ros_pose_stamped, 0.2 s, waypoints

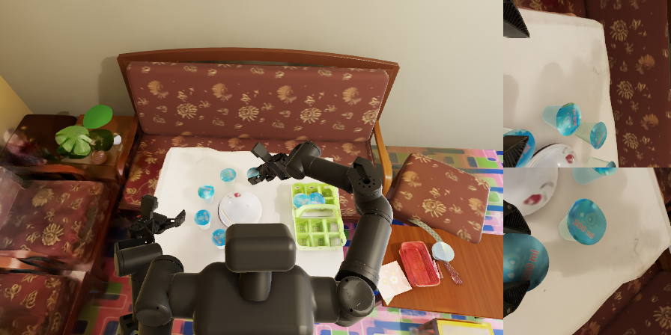R 573 15 90, 29 50 -82, 86 -51 0, 56. L 375 328 150, 78 -23 -58, -26 -96 3, 108. Camera -140 2 1232, 55 2 -84, 4 -100 0
right_pose: {position: {x: 0.5730, y: 0.0155, z: 0.0901}, orientation: {x: -0.828, y: -0.473, z: -0.261, w: 0.150}}
right_gripper: {position: 0.0564}
left_pose: {position: {x: 0.3749, y: 0.3279, z: 0.1503}, orientation: {x: 0.882, y: -0.112, z: 0.452, w: 0.072}}
left_gripper: {position: 0.1080}

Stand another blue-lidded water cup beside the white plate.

right_pose: {position: {x: 0.5718, y: 0.0148, z: 0.0804}, orientation: {x: -0.829, y: -0.474, z: -0.259, w: 0.149}}
right_gripper: {position: 0.0420}
